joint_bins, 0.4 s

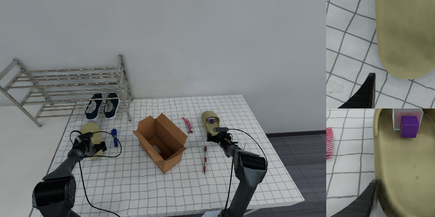R joints -18 118 -56 -32 -27 22, 491 -381 45, 84 2 -55, 1 -100 -2, 93. L joints 5 97 -59 9 36 -25, 366 365 80, 33 15 -93, 40 -92 -1, 99. Camera -73 -9 926, 67 -3 -74, -4 -100 1

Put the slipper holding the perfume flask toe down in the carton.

129 128 127 126 130 130 133 128 128 128 128 128 128 254
